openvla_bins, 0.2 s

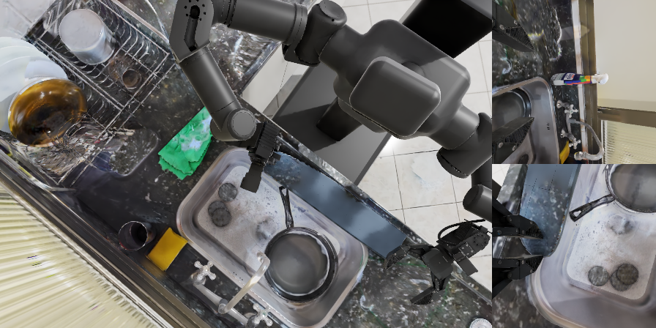R 55 -19 1129, 8 16 98, -93 -34 13, 30. L 391 334 945, -77 61 17, -61 -79 10, 108. Camera 1141, 0 -13 -99

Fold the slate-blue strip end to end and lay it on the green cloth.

125 129 129 128 128 128 70 128 128 128 128 128 128 255
